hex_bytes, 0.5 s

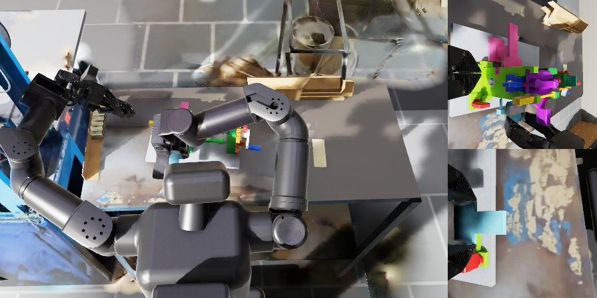R -174 1174 694, 3 96 27, -100 0 10, 58. L -332 1107 826, 82 57 -8, -9 0 -100, 0. Camera 1276, 0 85 52, 100 0 0

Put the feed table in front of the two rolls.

7707FB82E7FD809803925800800800800800800FFF
